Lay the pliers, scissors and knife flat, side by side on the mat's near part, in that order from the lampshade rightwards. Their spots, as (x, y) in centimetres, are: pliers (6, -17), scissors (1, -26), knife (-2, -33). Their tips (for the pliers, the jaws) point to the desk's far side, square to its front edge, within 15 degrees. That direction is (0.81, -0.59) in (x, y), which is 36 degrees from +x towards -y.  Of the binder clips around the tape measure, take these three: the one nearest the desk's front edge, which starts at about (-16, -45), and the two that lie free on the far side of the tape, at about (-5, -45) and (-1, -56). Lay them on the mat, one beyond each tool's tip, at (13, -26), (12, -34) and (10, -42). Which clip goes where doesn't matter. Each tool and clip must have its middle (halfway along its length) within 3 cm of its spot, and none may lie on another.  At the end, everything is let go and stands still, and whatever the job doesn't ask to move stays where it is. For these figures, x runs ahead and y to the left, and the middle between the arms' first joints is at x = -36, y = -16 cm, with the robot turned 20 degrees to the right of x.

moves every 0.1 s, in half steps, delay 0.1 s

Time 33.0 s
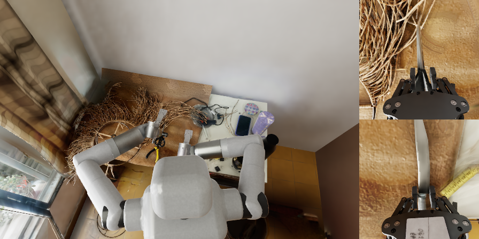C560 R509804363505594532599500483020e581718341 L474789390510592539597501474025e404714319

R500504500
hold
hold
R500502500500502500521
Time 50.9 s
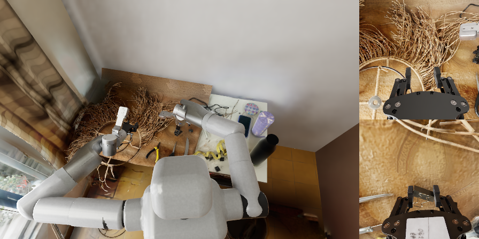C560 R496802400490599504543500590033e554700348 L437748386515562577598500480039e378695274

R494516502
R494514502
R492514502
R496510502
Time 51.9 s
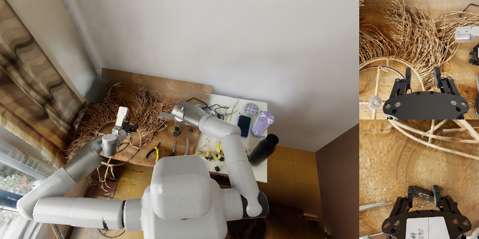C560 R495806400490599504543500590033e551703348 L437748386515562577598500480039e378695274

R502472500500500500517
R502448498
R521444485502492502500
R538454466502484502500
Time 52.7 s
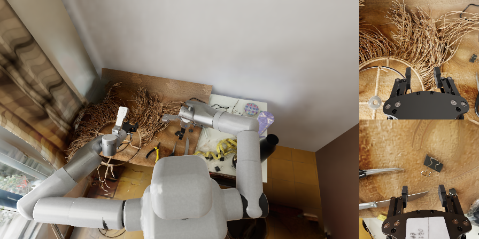C560 R504795391488599503529500596051e568691349 L437748386515562577598500480039e378695274

R534498468500486500500
R536498468500486500500
R542498456500480502500
R557500447498478502500
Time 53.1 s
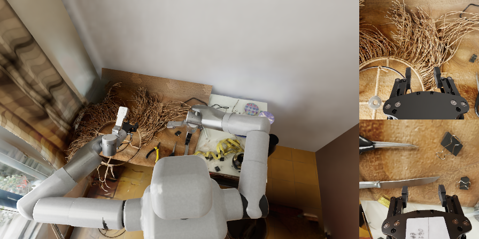C560 R512795383486599502516501599051e578687347 L437748386515562577598500480039e378695274

R534498468500488502500
R534498468500486502500
R542498456500480504500
R557500447498478502500
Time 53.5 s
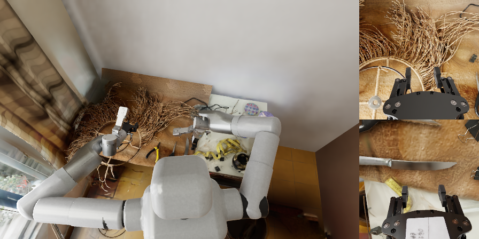C560 R520795375484599500503501600051e586684344 L437748386515562577598500480039e378695274

R536500468500488500500
R534498468500486502500e547508476
R542498456500480502500e560510467
R551500443498480504500
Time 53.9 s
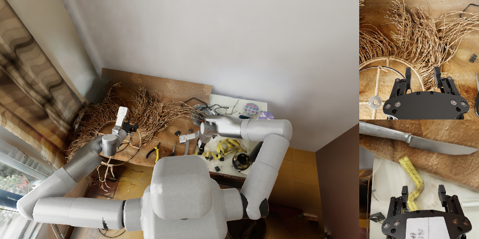C560 R528795367484599498490500600051e595682339 L437748386515562577598500480039e378695274

R551500443498478504500
R555500445498478502500
R553500445500478502500e565514447
R532498468500488502500e552528459
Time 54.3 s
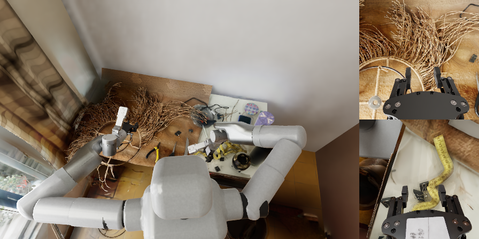C560 R538796357483598495476501597051e605681333 L437748386515562577598500480039e378695274

R528500463498490504500
R540500456500480504500
R551500445498478504500
R532498468498488502500e541526452
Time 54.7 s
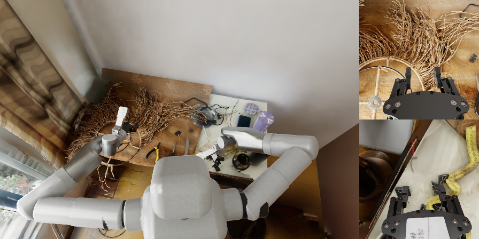C560 R547796348482598492461500592051e615684323 L437748386515562577598500480039e378695274

R521516477500494500500e532540464
R515532477500496502500
R515534473498496502500
R515526481498496502500
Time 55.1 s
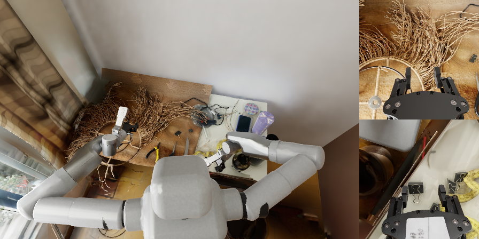C560 R552799343482598491456500590051e621689317 L437748386515562577598500480039e378695274

R515522485e513526481
R510514493e513526481
R502512494
R502514500
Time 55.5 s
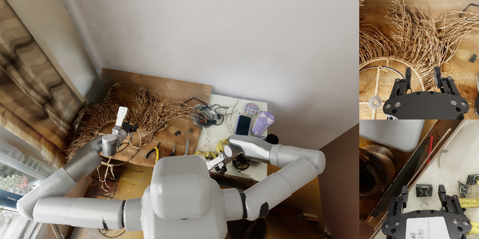C560 R554803341481598490454500589051e622693314 L437748386515562577598500480039e378695274

R502516500
R500514500
R500514500
R500514498
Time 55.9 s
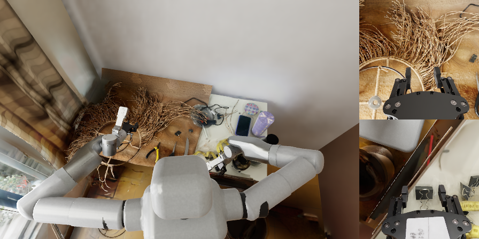C560 R554806341481598491455500589051e622694315 L437748386515562577598500480039e378695274

R500510498e500514498
R500504498e502512496
hold
hold
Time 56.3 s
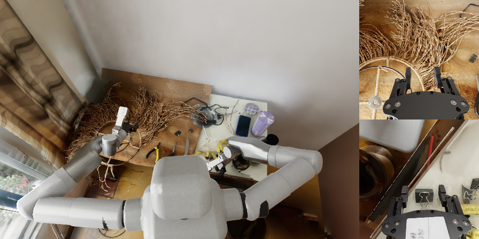C560 R554807341481598490454500589051e622696315 L437748386515562577598500480039e378695274

hold
R502500500500498498460
R502500500500498500460
R500500502500500500460
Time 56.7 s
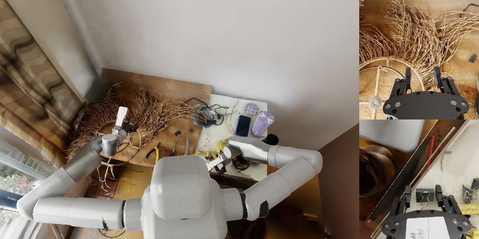C560 R554807341481598490454500589034e622696315 L437748386515562577598500480039e378695274

R500500500500500500473
R500500498500500500473
R500500498500500500473
R500484500
R500468500
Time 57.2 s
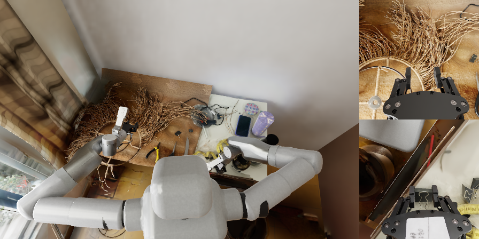C560 R554807341481598490454500589028e622695315 L437748386515562577598500480039e378695274

R479438517
R456418532
R464442528
R485478513
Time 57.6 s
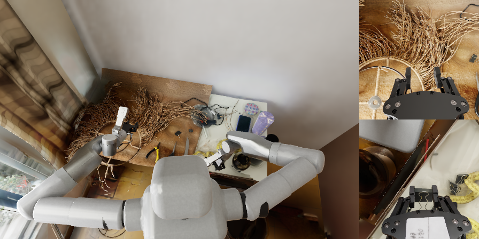C560 R550796343482598490455501589028e622692315 L437748386515562577598500480039e378695274

hold
hold
R479498515500506500490
R458500528500512500490
R444502539502514500490
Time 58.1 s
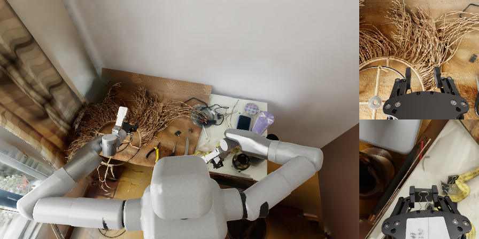C560 R546795346481598490457501590028e620692318 L437748386515562577598500480039e378695274

R440502541500514500490
R438502541500514500490
R438502543502516500490
R436504541502516500490
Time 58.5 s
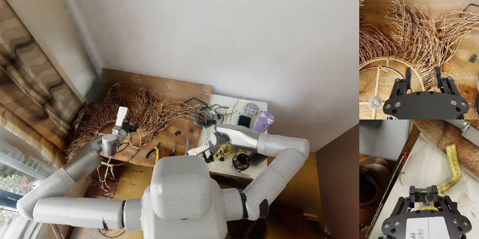C560 R535795354481598493468500595028e612694328 L437748386515562577598500480039e378695274

R438504541500516502490
R438502541500516502490
R438502543500518500490
R436502541500516500490e450534529
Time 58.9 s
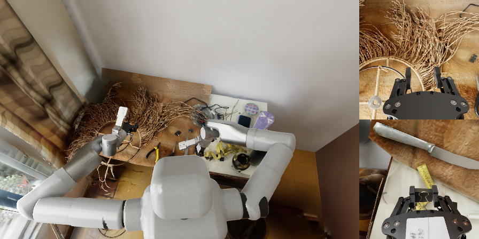C560 R524795361480598495479500598028e604698335 L437748386515562577598500480039e378695274

R436504541500516500490e449534525
R434504539500518502490
R436502539500516502490
R438502539500516500490
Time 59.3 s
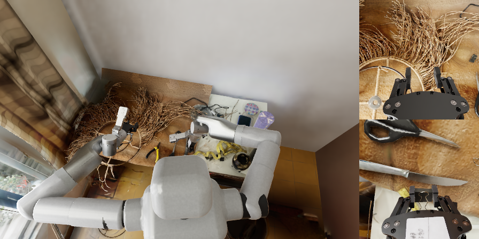C560 R510796370479598498493500600028e592704341 L437748386515562577598500480039e378695274

R436502543500518500490
R436502541500518502490
R438502541500516502490
R436504539500516500490
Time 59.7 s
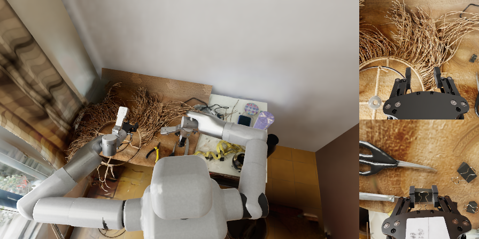C560 R498796379479598501505500600028e579708345 L437748386515562577598500480039e378695274

R436502539500518500490
R436504539500518500490
R438506539500518500490e424500506
R444506533500516502490e428494504
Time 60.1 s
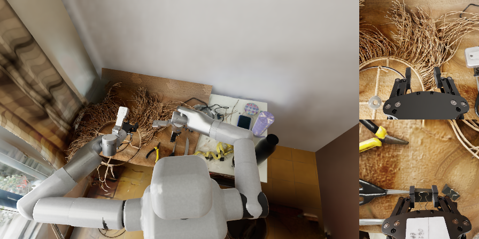C560 R486796387480598503518501598028e565711346 L437748386515562577598500480039e378695274

R464502528502510500490
R481514521
R485524511
R490530507500502498490
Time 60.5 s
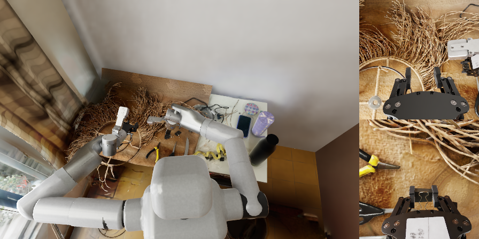C560 R479798392479598505524500597028e555711346 L437748386515562577598500480039e378695274

R490526505
R492520504
R494516502
R494516504500502500490
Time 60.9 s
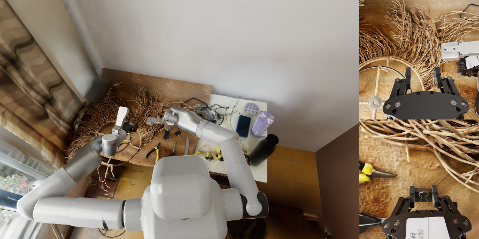C560 R477802393480598505525500597028e550713345 L437748386515562577598500480039e378695274

R494516504
R494516502
R496512502
R498506500
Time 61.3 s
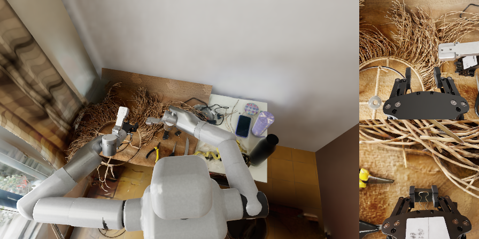C560 R476805394480598505526500597028e548714345 L437748386515562577598500480039e378695274

hold
hold
hold
R500502500500500500518
R500500500500500500518
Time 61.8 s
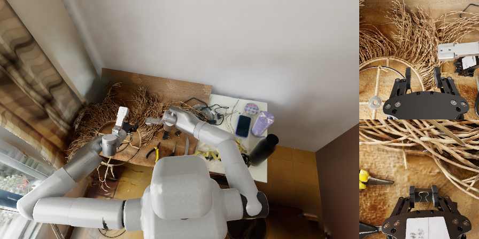C560 R475805394480598505526500597028e547714344 L437748386515562577598500480039e378695274

R502478500500500500515
R502458500
R514432505
R526418505
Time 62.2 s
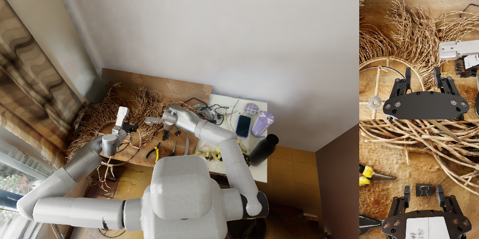C560 R476800393480598505525500597044e550711346 L437748386515562577598500480039e378695274

R548418511
R560426509
R568434510
R568434510e570440504
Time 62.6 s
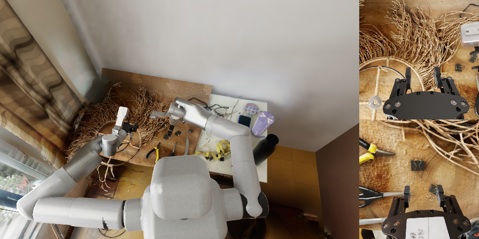C560 R486786394480598505525500597044e562704348 L437748386515562577598500480039e378695274

R542458506e540456502
R519482511
hold
hold
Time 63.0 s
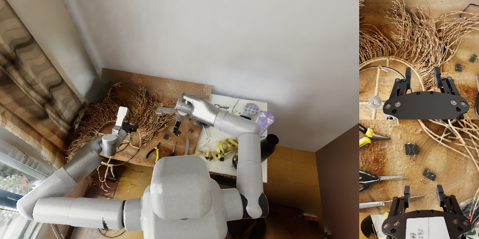C560 R493780395480598505526500597044e570697348 L437748386515562577598500480039e378695274

hold
hold
hold
hold
